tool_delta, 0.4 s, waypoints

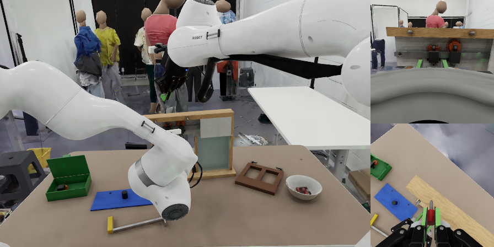R -80 225 837, -38 83 40, 73 1 69, 14. L -79 380 809, -10 -13 99, 99 -2 10, 38. Camera 581, -2 37 93, 100 4 0

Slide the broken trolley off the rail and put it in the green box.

R500500500500500500486 L503502522500500501499
